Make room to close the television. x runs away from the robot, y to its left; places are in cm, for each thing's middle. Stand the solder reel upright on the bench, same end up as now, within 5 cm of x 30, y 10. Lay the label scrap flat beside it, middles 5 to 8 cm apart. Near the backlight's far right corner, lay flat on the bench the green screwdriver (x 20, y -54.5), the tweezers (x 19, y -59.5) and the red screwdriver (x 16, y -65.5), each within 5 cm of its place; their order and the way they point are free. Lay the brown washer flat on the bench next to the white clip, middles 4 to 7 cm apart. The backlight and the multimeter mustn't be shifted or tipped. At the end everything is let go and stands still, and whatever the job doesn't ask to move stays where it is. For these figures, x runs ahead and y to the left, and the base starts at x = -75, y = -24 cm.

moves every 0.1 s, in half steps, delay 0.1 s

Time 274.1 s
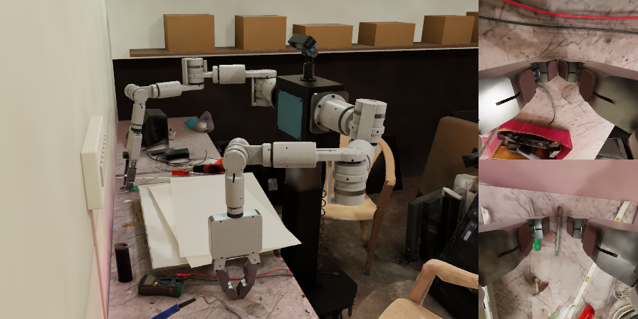C520 R367716750480598494469500595046e446602816 L500718541501600500597499525015e580608545 E500545

R519500508
R524500510
R516500509
R516500509
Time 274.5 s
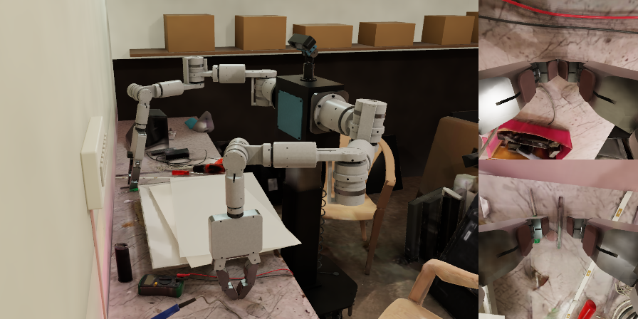C520 R371716752480598493469500595047e446601821 L500718541501600500597499525015e580608545 E500545

R521500506
R519502508
R515500506
R515500506
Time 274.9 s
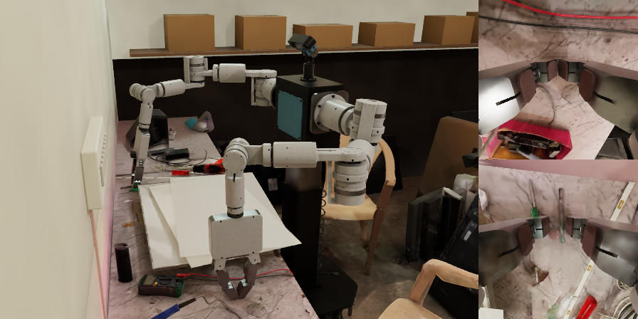C520 R375716753480598493469500595046e446600825 L500718541501600500597499525015e580608545 E500545

R515500506
R513500505
R513500505
R511500505
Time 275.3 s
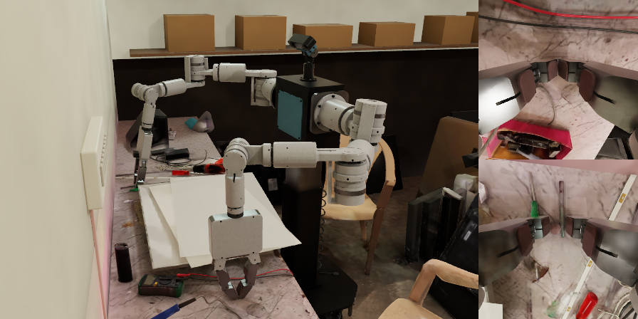C520 R378716754480598493469500595047e446600828 L500718541501600500597499525015e580608545 E500545

R511500505
R509500504
R508500506
R507500503
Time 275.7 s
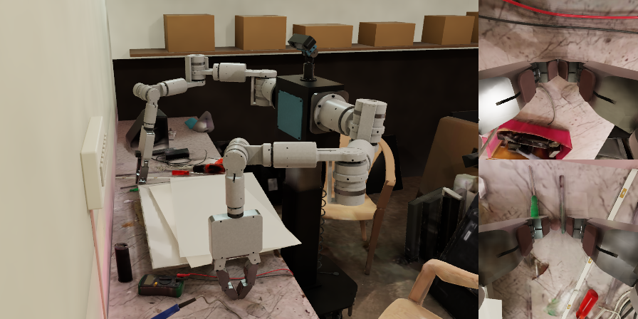C520 R380716754480598493469500595047e447599830 L500718541501600500597499525015e580608545 E500545

R506500502
hold
R504500502
R506500502
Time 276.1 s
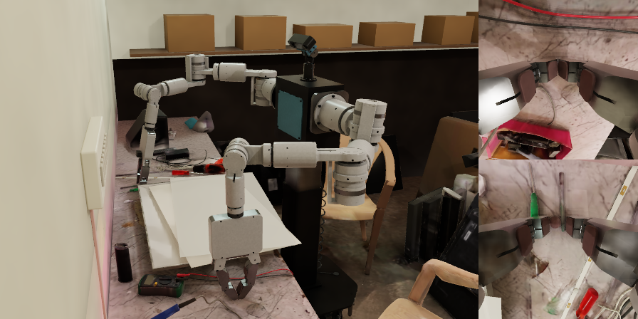C520 R381716755480598493469500595047e447599831 L500718541501600500597499525015e580608545 E500545

R506500502
R504500502
R504500502
R506500502
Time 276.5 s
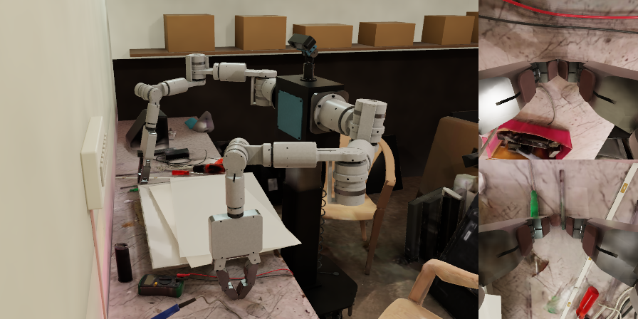C520 R382716755480598493469500595047e447599832 L500718541501600500597499525015e580608545 E500545

R506500502
R504500502
R504500502
R506500502
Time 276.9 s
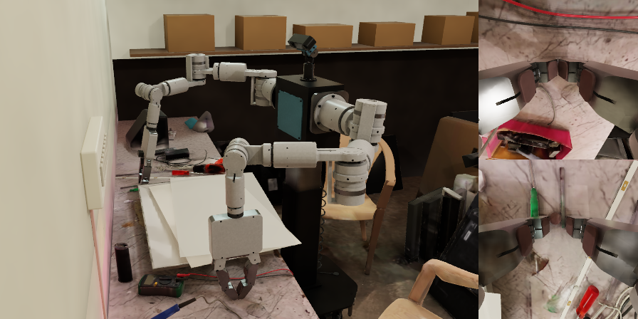C520 R383716755480598493469500595047e447599832 L500718541501600500597499525015e580608545 E500545

R504500502
R504500502
hold
hold
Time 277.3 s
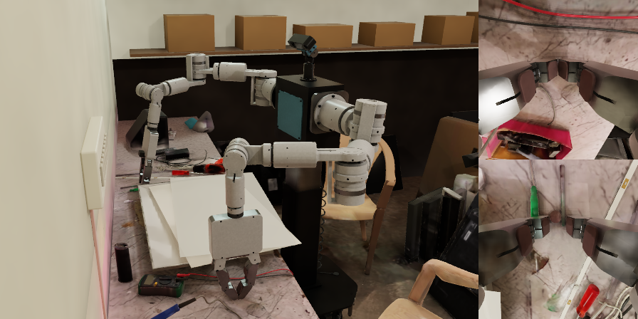C520 R384716755480598493469500595047e447599833 L500718541501600500597499525015e580608545 E500545

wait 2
R500490500
R500482500
R500480500
R500480500
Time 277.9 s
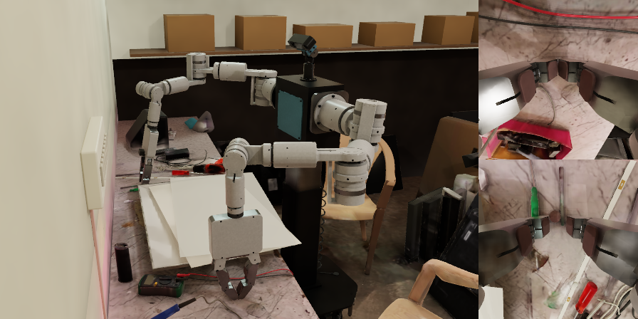C520 R384714756480598494469500595047e447598833 L500718541501600500597499525015e580608545 E500545

R498488499
hold
hold
hold
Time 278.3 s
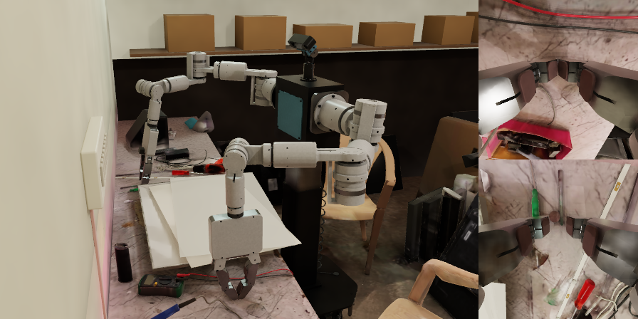C520 R384712756480598494469500595047e448597833 L500718541501600500597499525015e580608545 E500545

R500500500500498500472
R500500500500498500472
hold
hold
hold
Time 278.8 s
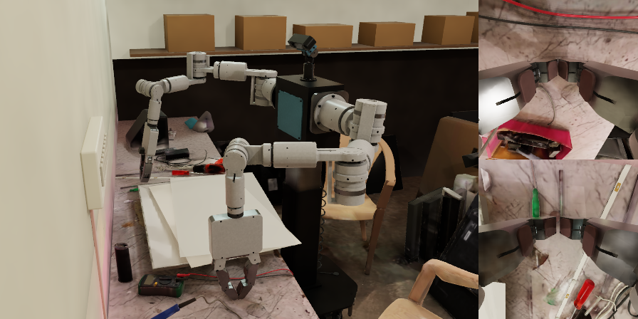C520 R384712756480598494469500595015e448597833 L500718541501600500597499525015e580608545 E500545

hold
hold
hold
hold
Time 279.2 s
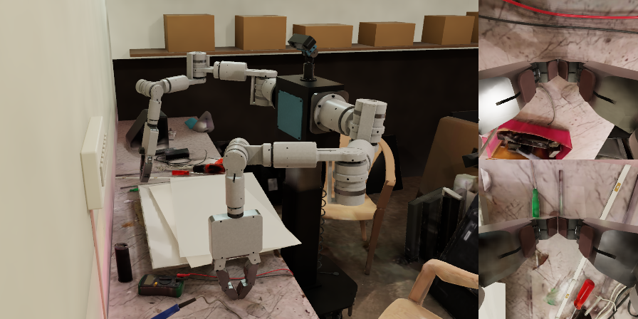C520 R384712756480598494469500595016e447597833 L500718541501600500597499525015e580608545 E500545

hold
R490500494
R482500486
R479502483
R484502487
R484500487
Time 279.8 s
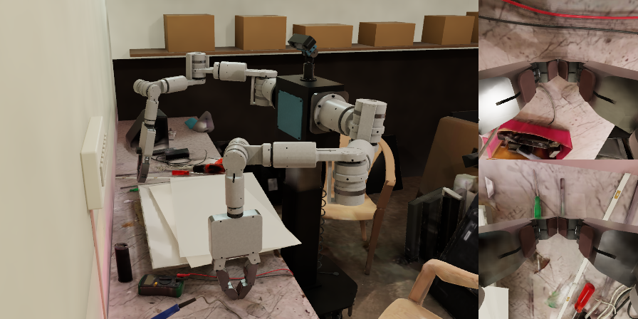C520 R381712754480598493469500595016e447597830 L500718541501600500597499525015e580608545 E500545

R478500485
R476502484
R478502485
R483508484
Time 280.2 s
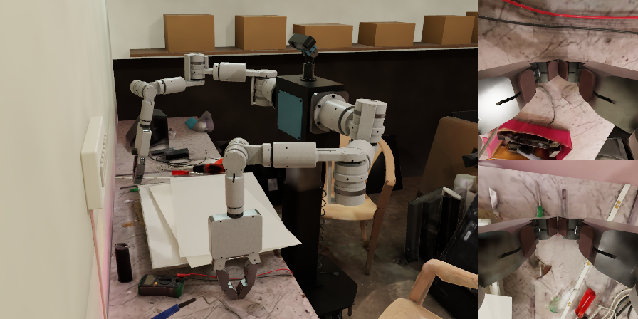C520 R377712751480598493469500595016e446598825 L500718541501600500597499525015e580608545 E500545

R484516487
R490512492
R497516497
R500524500
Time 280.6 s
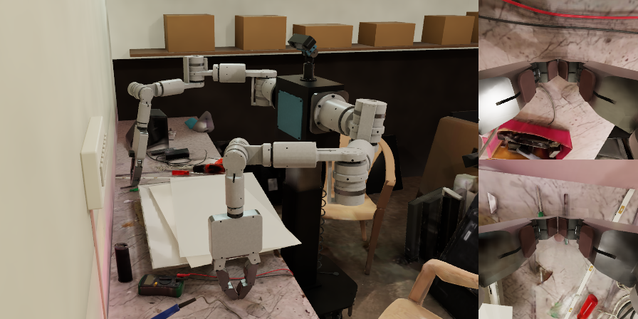C520 R374714749480598494469500595016e446600820 L500718541501600500597499525015e580608545 E500545

R512518503
R520506504
R517502505
R515500506
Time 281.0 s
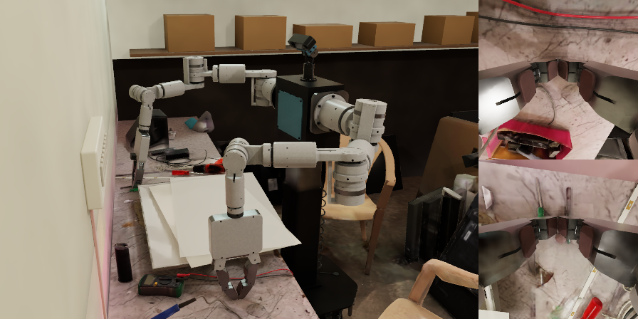C520 R376717749480598494469500595016e446601822 L500718541501600500597499525015e580608545 E500545

R515500506
R516500504
R514500503
R513502505
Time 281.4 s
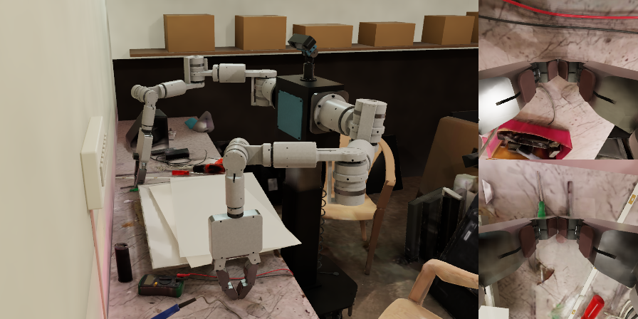C520 R379717750480598493469500595016e446601825 L500718541501600500597499525015e580608545 E500545

R511500505
R509500504
R509500504
R509500504
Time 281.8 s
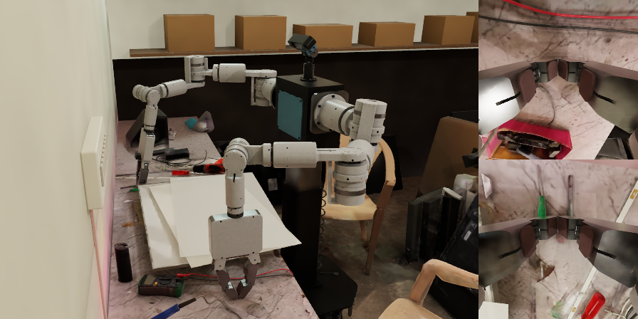C520 R381717750480598493468500595016e446600826 L500718541501600500597499525015e580608545 E500545

R508500501
R506500502
R507500503
R506500502
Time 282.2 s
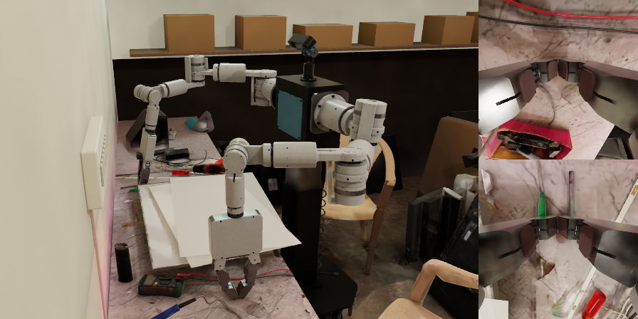C520 R382717751480598493468500595016e446600828 L500718541501600500597499525015e580608545 E500545

R504500502
R506500502
R506500502
hold
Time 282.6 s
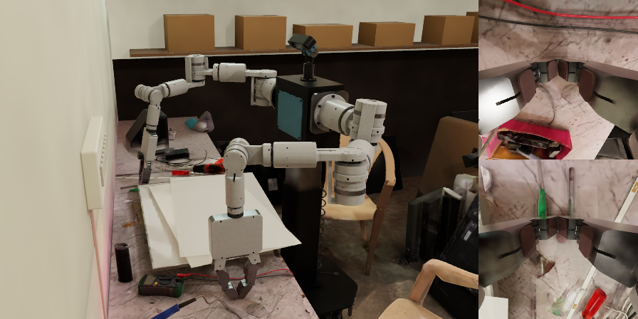C520 R384717751480598493468500595016e447600829 L500718541501600500597499525015e580608545 E500545

R504500502
R506500502
R506500502
R504500502
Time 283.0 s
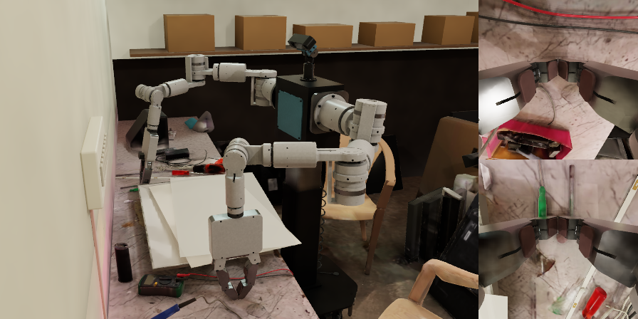C520 R385717751480598493468500595016e447599829 L500718541501600500597499525015e580608545 E500545

R504500502
R504500502
hold
hold
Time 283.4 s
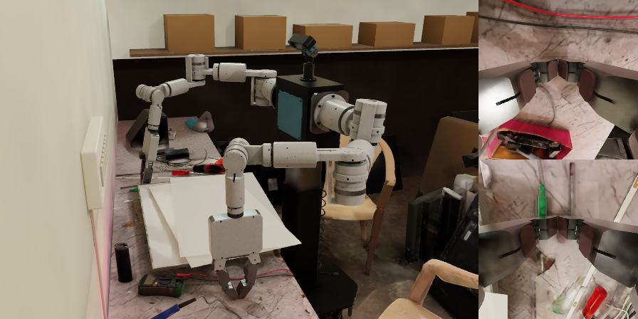C520 R385717751480598493468500595016e447599830 L500718541501600500597499525015e580608545 E500545

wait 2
R498490499
R498480499
R497478497
R497480497
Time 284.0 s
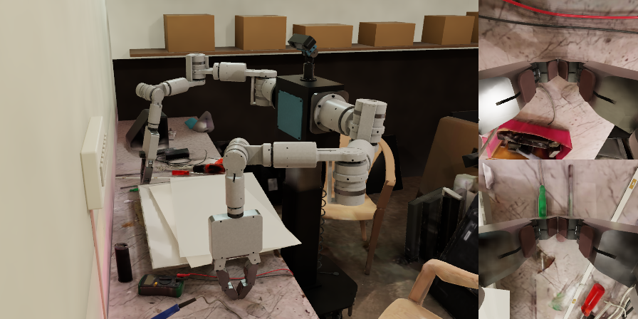C520 R385715752480598494469500595016e447598830 L500718541501600500597499525015e580608545 E500545

R498490499
hold
hold
hold
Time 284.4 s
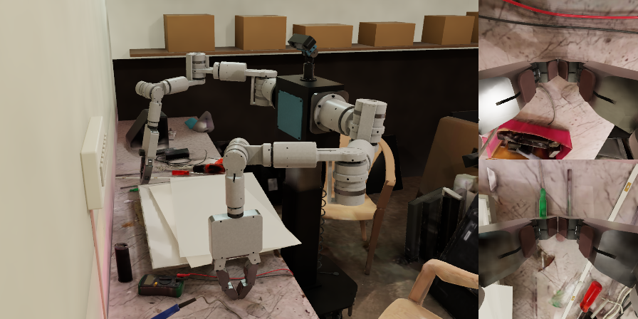C520 R385713752480598494469500595016e447597830 L500718541501600500597499525015e580608545 E500545

R500500500500500500532
R500500500500500500532
R500498500500500500510
hold
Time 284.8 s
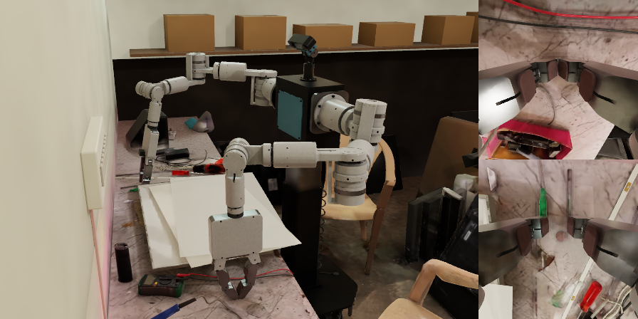C520 R385713752480598494469500595046e447597830 L500718541501600500597499525015e580608545 E500545

R500500500500500500505
hold
hold
R500500500500500500506
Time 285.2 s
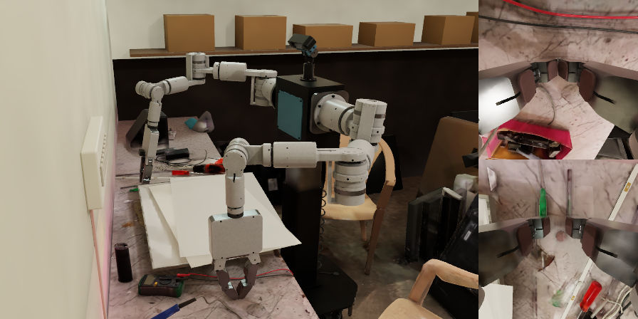C520 R385713752480598494469500595046e447597830 L500718541501600500597499525015e580608545 E500545

hold
hold
R500500500500500500507
hold
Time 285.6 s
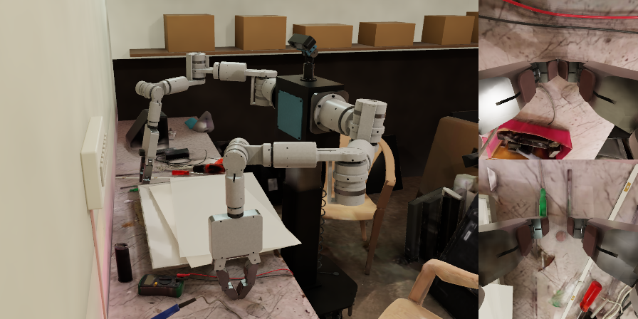C520 R385713752480598494469500595046e447597830 L500718541501600500597499525015e580608545 E500545

hold
hold
hold
R500500500500500500505
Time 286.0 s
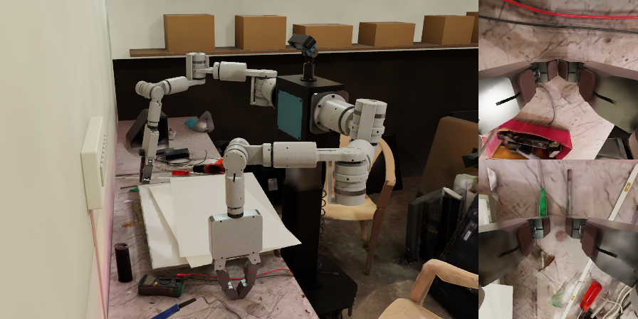C520 R385713752480598494469500595046e447597830 L500718541501600500597499525015e580608545 E500545

hold
hold
R500500500500500500506
hold
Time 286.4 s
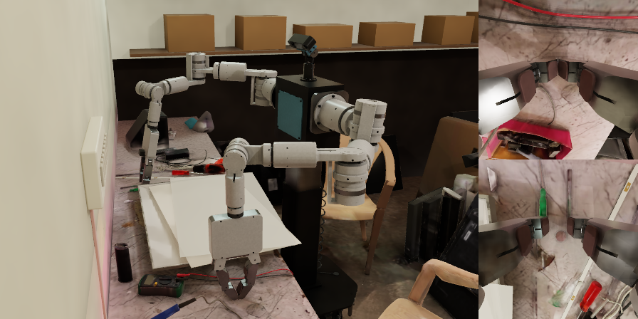C520 R385713752480598494469500595047e447597830 L500718541501600500597499525015e580608545 E500545

hold
R500498500500500500506
hold
hold
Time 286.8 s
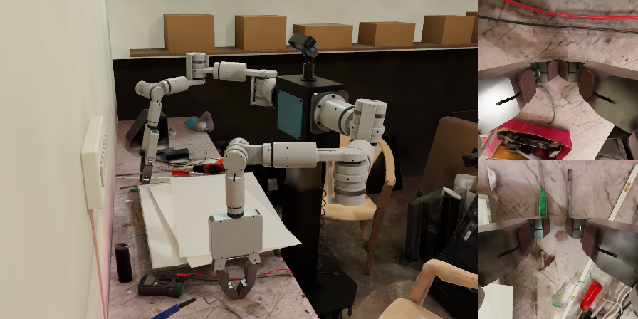C520 R385713752480598494469500595045e447597830 L500718541501600500597499525015e580608545 E500545

hold
hold
hold
hold
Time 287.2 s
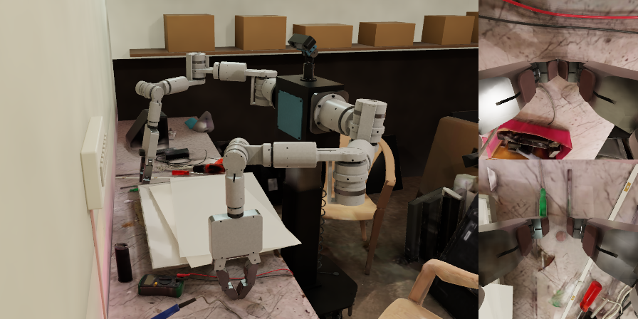C520 R385713752480598494469500595048e447597830 L500718541501600500597499525015e580608545 E500545

hold
R500500500500500500506
hold
hold
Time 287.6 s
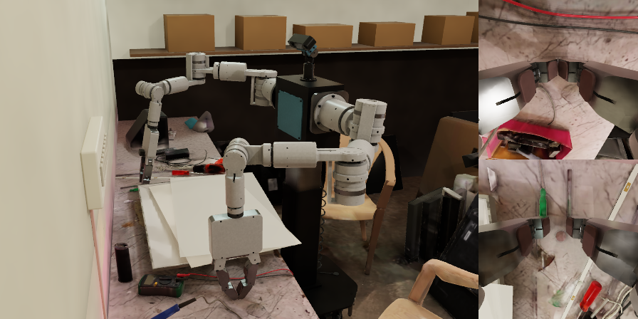C520 R385713752480598494469500595044e447597830 L500718541501600500597499525015e580608545 E500545

R500500500500500500506
hold
hold
hold
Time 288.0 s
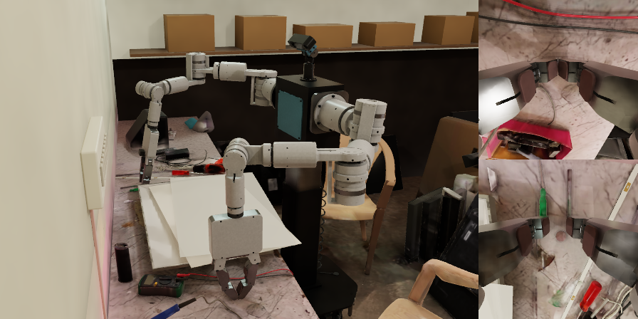C520 R385713752480598494469500595047e447597830 L500718541501600500597499525015e580608545 E500545

hold
R500500500500500500505
hold
hold
